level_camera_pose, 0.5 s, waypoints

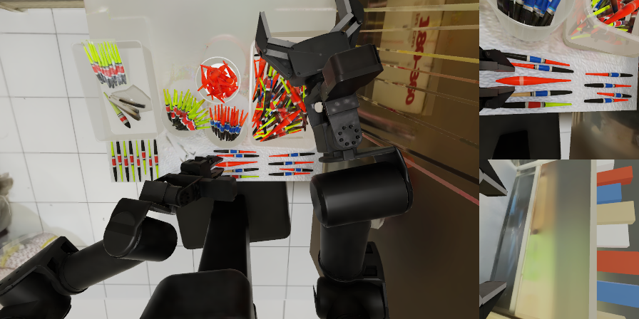R 82 419 129, -27 24 93, 96 0 28, 107. L -62 680 -202, 42 91 3, 8 0 -100, 22. Camera 699, 0 96 -26, 100 0 0
R520605282473524593596500528107 L484670199542591503508500400022

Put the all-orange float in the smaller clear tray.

L485670199542591504509500400000
